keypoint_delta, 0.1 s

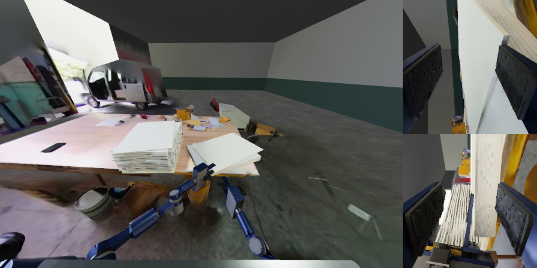R 140 588 474, -24 0 97, 0 100 0, 46. L 78 564 560, 67 16 72, -12 99 -11, 46. Base. Camera 640, 0 47 88, 100 0 0

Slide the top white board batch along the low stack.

R507503505503499500503499500 L514500502499505500500496501 B500500500
